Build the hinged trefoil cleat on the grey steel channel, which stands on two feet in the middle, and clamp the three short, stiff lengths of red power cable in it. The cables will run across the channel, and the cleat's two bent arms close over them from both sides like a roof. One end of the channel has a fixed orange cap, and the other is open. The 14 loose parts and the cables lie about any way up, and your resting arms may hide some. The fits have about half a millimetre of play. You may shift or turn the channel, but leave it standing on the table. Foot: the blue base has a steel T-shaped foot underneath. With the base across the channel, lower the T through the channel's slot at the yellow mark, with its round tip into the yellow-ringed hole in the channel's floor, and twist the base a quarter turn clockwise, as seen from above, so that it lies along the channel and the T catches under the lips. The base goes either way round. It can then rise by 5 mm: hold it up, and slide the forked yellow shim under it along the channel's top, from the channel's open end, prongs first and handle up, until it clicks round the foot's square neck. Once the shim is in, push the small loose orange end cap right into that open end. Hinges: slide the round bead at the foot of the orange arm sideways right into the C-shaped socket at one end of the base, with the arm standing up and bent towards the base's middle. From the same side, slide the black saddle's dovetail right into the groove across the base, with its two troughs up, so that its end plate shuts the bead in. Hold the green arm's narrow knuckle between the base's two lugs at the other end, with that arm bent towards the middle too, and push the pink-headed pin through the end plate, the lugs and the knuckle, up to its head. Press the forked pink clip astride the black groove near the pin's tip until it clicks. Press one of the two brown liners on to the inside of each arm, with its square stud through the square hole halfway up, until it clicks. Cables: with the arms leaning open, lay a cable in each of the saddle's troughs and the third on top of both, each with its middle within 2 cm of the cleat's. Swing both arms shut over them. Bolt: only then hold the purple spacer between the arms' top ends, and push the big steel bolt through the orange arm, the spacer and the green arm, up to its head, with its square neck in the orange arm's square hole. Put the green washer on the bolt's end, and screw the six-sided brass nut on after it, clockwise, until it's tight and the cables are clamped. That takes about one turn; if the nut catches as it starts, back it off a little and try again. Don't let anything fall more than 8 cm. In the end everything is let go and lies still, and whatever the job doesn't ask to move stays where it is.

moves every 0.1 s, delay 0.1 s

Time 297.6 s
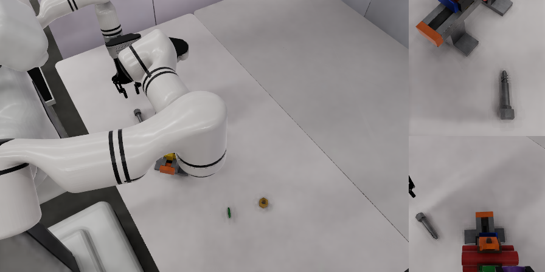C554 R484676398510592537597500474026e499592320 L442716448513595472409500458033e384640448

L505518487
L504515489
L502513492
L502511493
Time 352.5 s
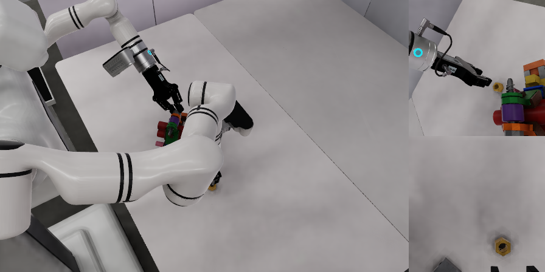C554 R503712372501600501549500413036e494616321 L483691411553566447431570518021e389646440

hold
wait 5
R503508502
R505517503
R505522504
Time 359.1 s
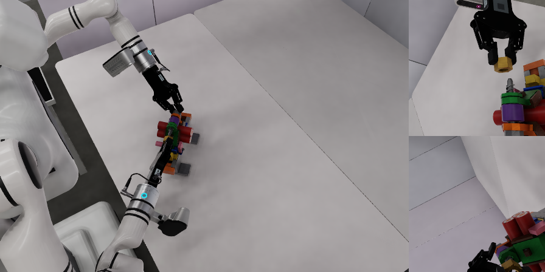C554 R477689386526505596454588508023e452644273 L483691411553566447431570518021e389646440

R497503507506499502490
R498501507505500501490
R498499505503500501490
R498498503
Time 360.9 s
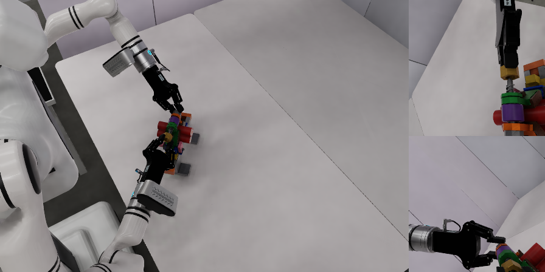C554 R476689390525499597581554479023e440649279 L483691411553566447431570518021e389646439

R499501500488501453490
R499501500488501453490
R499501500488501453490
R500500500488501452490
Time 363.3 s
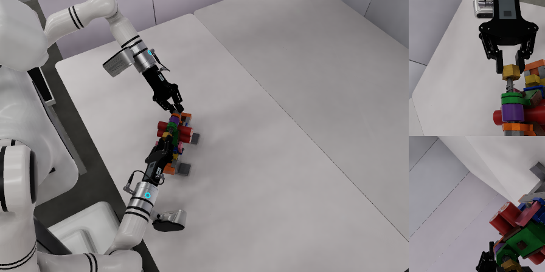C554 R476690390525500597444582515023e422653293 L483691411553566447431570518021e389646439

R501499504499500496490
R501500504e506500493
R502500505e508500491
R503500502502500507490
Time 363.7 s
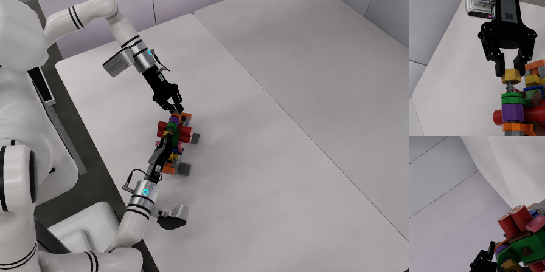C554 R477690391525499597447584514023e422653293 L483691411553566447431570518022e389646440

R502500502504500514490
R501500503504500516490
R501500503504500517490e510499490
R501500503504500516490e512499488 L499500498
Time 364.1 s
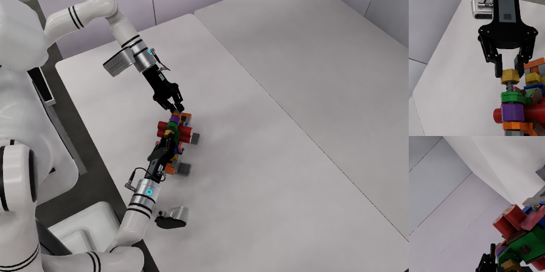C554 R477690392526499597431570519023e424653291 L483691412554566448431570518022e389646440

R500501503504499516490 L499500497
R500500504508499530490 L499500497
R499500504511499543490 L498500497
R501500501512499545490
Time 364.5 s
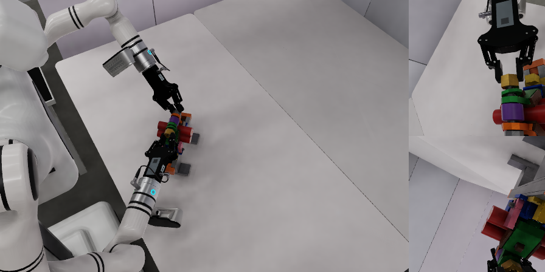C554 R477690393526500597407525525023e429652287 L483691411554566448431570518022e389646440

R501499501512499545490
R501499501512499545490
R501499501512499545490
R501500501512499546490
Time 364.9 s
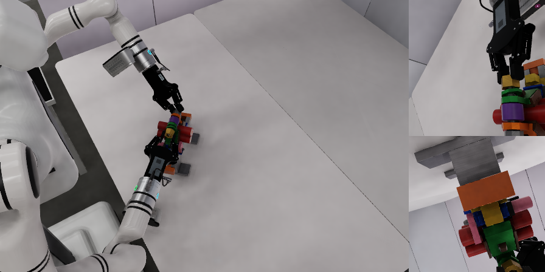C554 R477690394526499597415452522023e433652285 L483691412554566448431570518022e389646440

R501500501512500546490
R501499501506500525490
R501499501501500504490
hold
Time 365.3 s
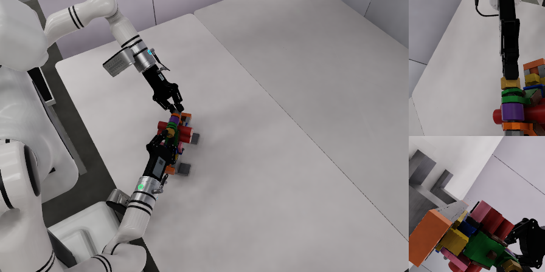C554 R477690394526499597440421515023e436651283 L483691412554566448431570518022e389646440

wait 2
R500499501505500520490
R500499501511499540490
R500499501512499544490
R500500501512499544490
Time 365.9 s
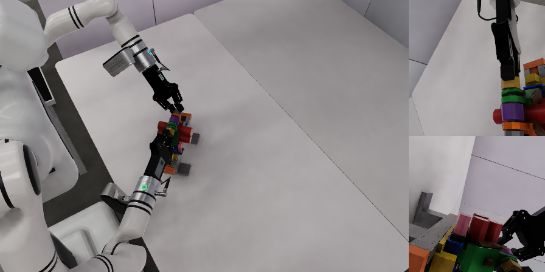C554 R477690394526499597485401503023e439651282 L483691412554566448431570518022e389646440

R501499500512499544490
R501499501511499544490
R501500501511499544490
R501499500512500544490e505499499
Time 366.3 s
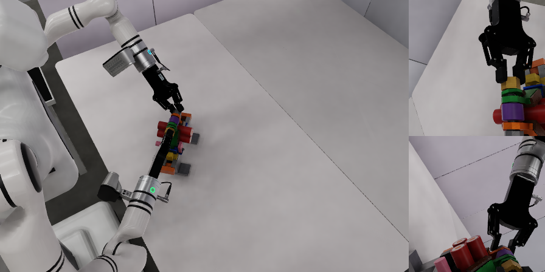C554 R477690394526499597553416485023e443650281 L483691412554566448431570518022e389646440

R501499500512500544490e504499499
R500500500511500544490
R500500501511499544490
R501500501512499544490
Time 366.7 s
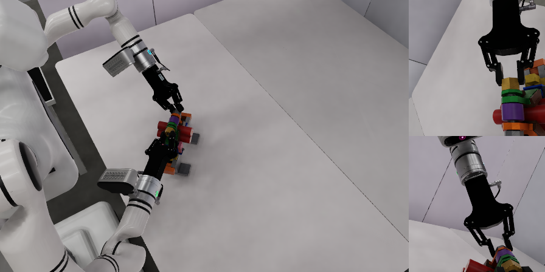C554 R478690395527499596590465475023e446650281 L483691411554566448431570518022e389646440

R501500501512499544490
R501499501511499544490
R501499500511499544490e506498499
R501500500512499544490e504499501
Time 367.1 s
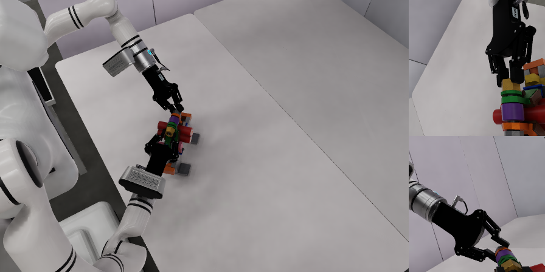C554 R478690395526500597590536476023e451649281 L483691412554566448431570518022e389646440

R500500501512500543490
R500500501511500544490
R501500501511499544490
R501500501512499544490
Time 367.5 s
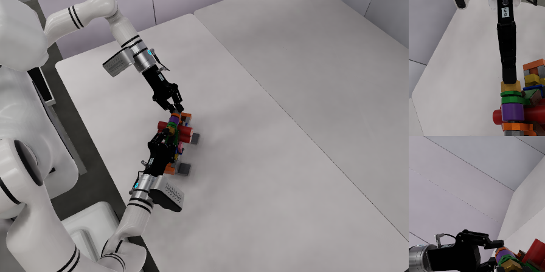C554 R478690395526500597536593490023e454648282 L482691411553566448431570518022e389646440

R501499501512499544490
R500499501511499544490e501500500
R500499501506500523490e496501498
R499500499501500503490
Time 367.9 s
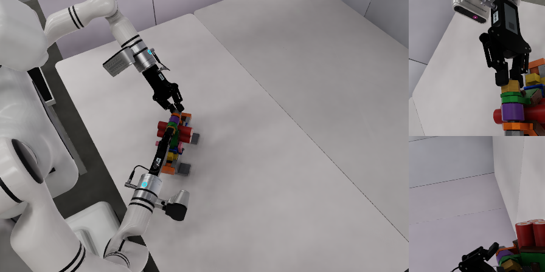C554 R478690395526500597483598505023e457648283 L483691412554566448431570518022e389646440

hold
hold
hold
R500500500505500520490
R500500501511500540490
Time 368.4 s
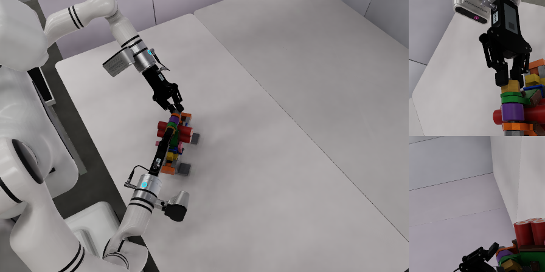C554 R478690395526500597468594509023e457648283 L482691411553566447431570518022e389646440

R500500501512499544490
R501499501511499544490e500500500
R501499501511499543490e496501498
R499500501512500543490
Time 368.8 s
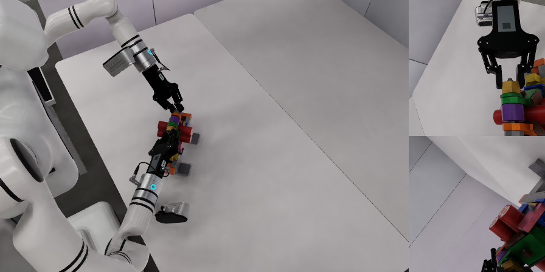C554 R478690396525500597415549522023e459647284 L483691411554566448431570518022e389646440

R500500501512500544490
R500499502512500544490
R501499501511499544490e497501499
R500499501511499544490e495501498
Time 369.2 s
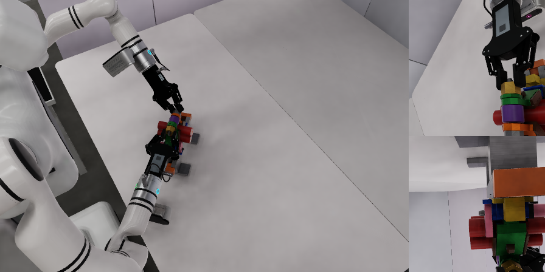C554 R478690396525499597406478524023e460647285 L483691412554566448431570518022e389646440

R499500500506500523490
R500500500502500504490
hold
hold
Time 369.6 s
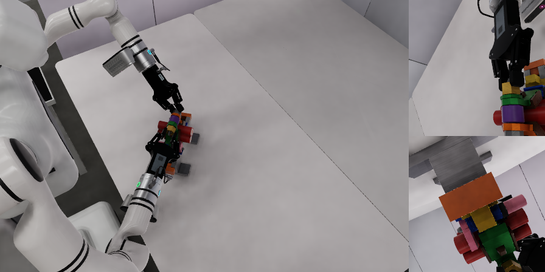C554 R478690396525499597412458522023e459648284 L483691411554566447431570518022e389646440

hold
hold
R500500501505500520490
R500500501510500539490
R500499501511500542490
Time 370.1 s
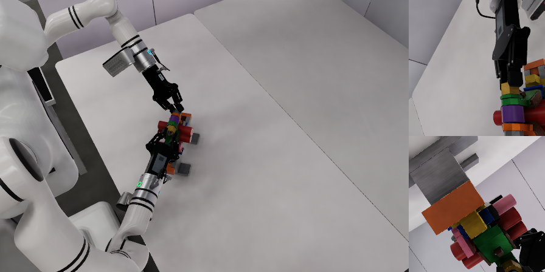C554 R478690396526499597424439519023e459648285 L483691411554566448431570518022e389646440

R500499501511499542490e495501497
R500500501506499523490e493501496
R499500500501500504490
hold
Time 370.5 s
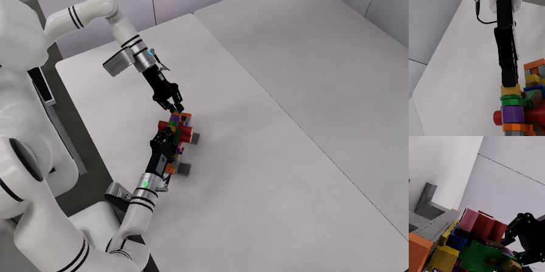C554 R478690396525499597458410510023e459648285 L483691411554566448431570518021e389646440

hold
R500500500505500520490
R500500500510500539490
R500500501511499542490
R500500501511499543490e495501498
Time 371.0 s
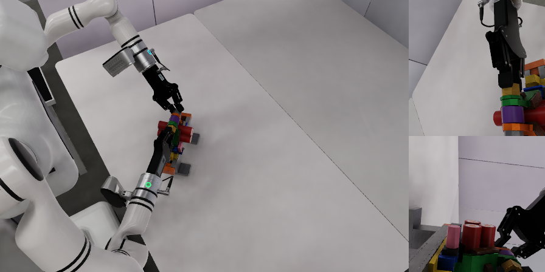C554 R478690396526499597496400500023e460648285 L483691411554566447431570518021e389646440

R500500501506500524490e492502496
R499501500501501505488
R499500500500500501488
R499500500500500501488
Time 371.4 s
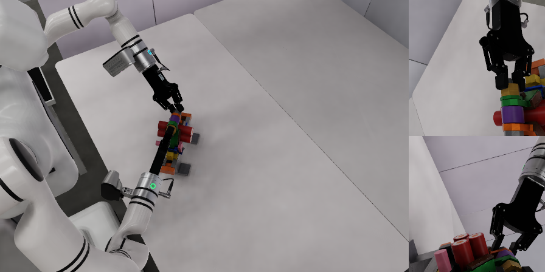C554 R478690396526499597524403492024e459648285 L483691411554566448431570518021e389646440

hold
R500500500500500500514 L500500500500500500514
R500500500500500500509 L500500500500500500509
R500500500500500500505 L501501501500500499505
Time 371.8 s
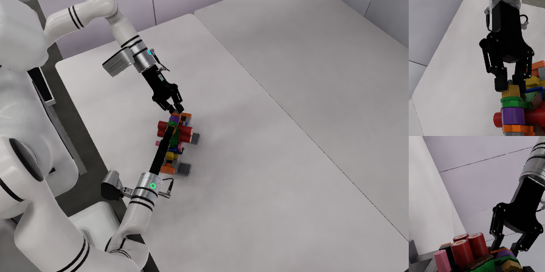C554 R478689397526499597525403492033e459648285 L482691410553566446431570518030e389646440

L502501504
L501501503
L500501502
L500501502
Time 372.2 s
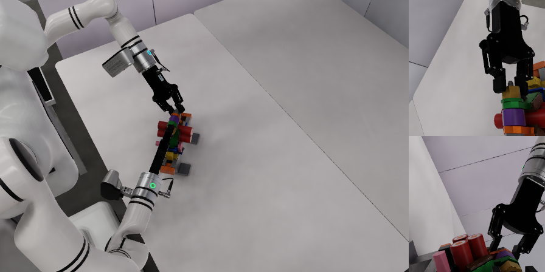C554 R478689397526499597525403492033e459648285 L482691411553566447432571518030e389646439

hold
R499501496 L500499502
R498501493e489501492 L498498502
R496501484e486499485 L494493506
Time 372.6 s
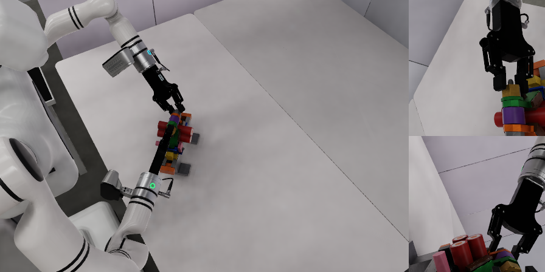C554 R478689396525498597524403492033e458647283 L482691411554565447432571518030e388646440

R494503476 L490489510
R499496477 L488484513
R503490482 L485481515
R514477494 L485474516
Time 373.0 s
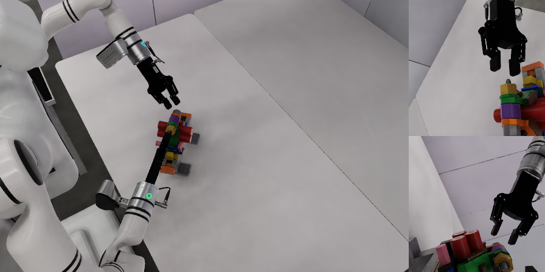C554 R477687388525498597525403492033e456645277 L478684415554565446432571518030e386644443

R524467504e508484480 L484469516
R527459504e509482480 L486469514
R521460500 L488472512
R505479487 L493484507
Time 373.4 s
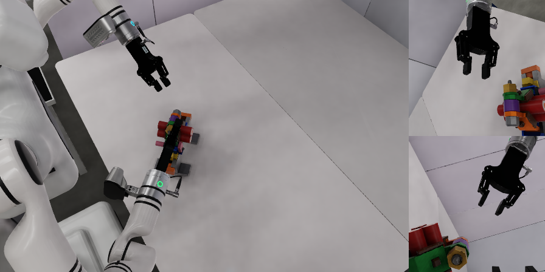C554 R485672390526498597525403491033e459639270 L473673420554565447431571517030e383641448

R489498475 L498495503
R481516474
R482519481
R484519486
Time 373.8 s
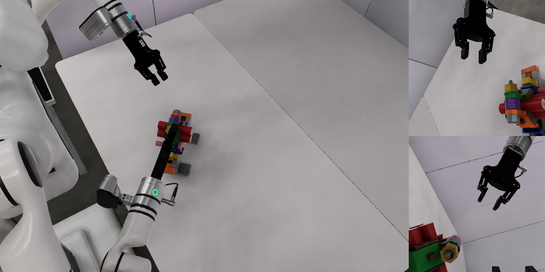C554 R480674381525499597524403493033e457636265 L472670422554565447432571518030e383639450

R487513490
R489512492
R491510494
R493508496
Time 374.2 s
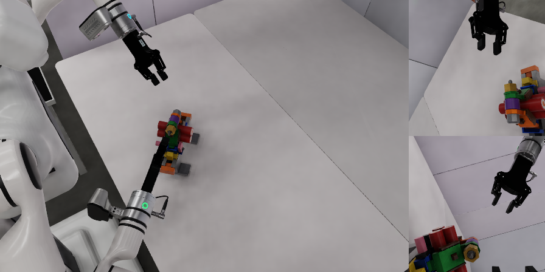C554 R476678378526499597524403493033e453637265 L472670422554565447432571518030e383639450

R494506496e488504500
R495505497e488504500
R495506496
R496505497
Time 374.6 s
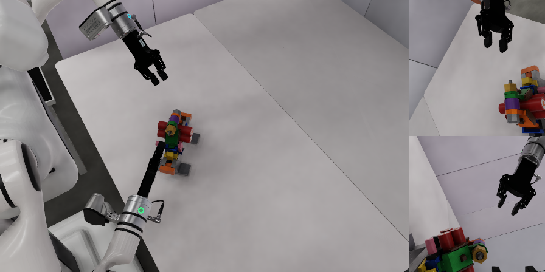C554 R474681377526499597524403493033e450639265 L472670422554565447432571518030e383639450

R495505497
R496503498
R498502499
hold
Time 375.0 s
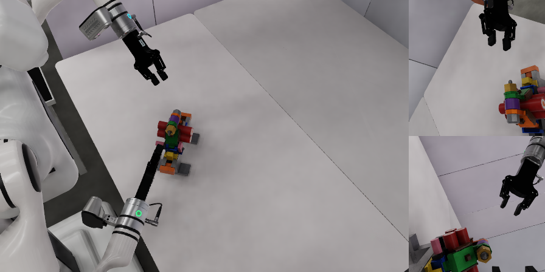C554 R473682376526499597524403493033e449639266 L472670422554565447432571518030e383639450

hold
hold
hold
hold
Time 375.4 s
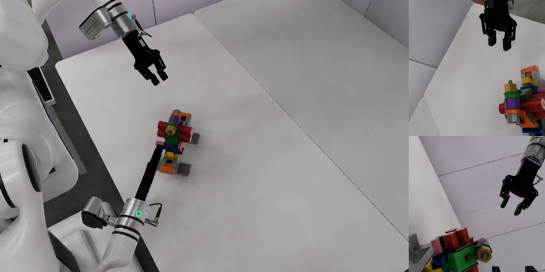C554 R473682376526499597524403492033e449640266 L472670422554565447432571518030e383639450

hold
hold
hold
hold
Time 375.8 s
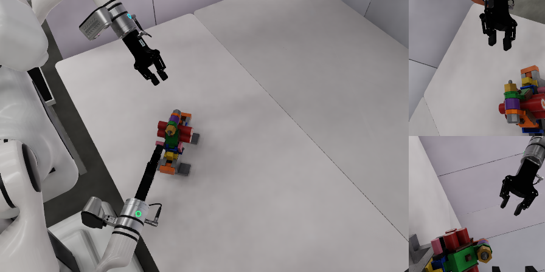C554 R473683376526499597524403492033e449640266 L472670422554565447432571518030e383639450

hold
hold
hold
hold
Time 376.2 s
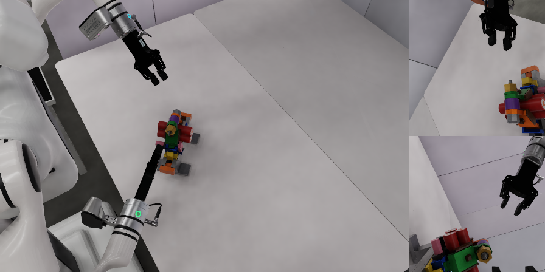C554 R473683376526499597524403492033e449640266 L472670422554565447432571518030e383639450

done
